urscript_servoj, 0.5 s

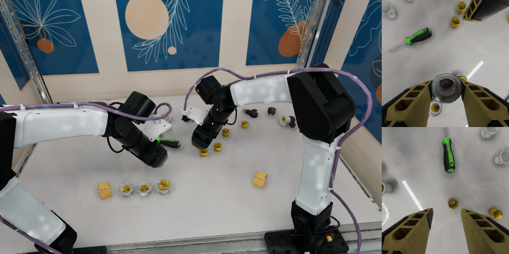R joints 32 101 71 -36 -7 -26, 337 -71 91, 27 32 -91, 86 -51 7, 48. L joints -40 82 53 -34 4 7, 252 79 111, 32 -35 -88, -73 -68 1, 47. Camera -297 19 676, 77 -7 -64, -9 -100 0
servoj([0.5575, 1.7696, 1.2373, -0.6227, -0.1282, -0.4575]) # right
rq_move(124) # right
servoj([-0.6959, 1.4231, 0.9319, -0.5877, 0.0663, 0.1203]) # left
rq_move(126) # left

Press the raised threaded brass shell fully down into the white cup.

servoj([0.7545, 1.7257, 1.1781, -0.6121, -0.1781, -0.4698]) # right
rq_move(122) # right
servoj([-0.4480, 1.3869, 0.9290, -0.7247, -0.0083, 0.0097]) # left
rq_move(136) # left
